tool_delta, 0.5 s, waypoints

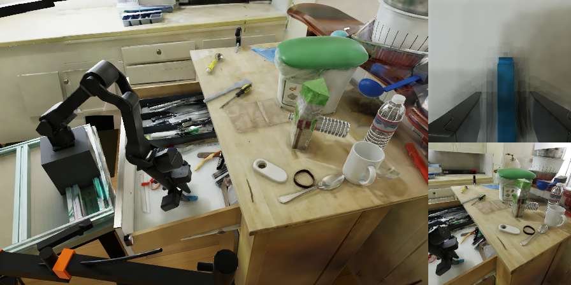R -98 764 557, 57 82 -3, -5 0 -100, 32. Camera 587, 0 68 74, 100 1 0

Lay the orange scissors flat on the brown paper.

R528458433482497533500
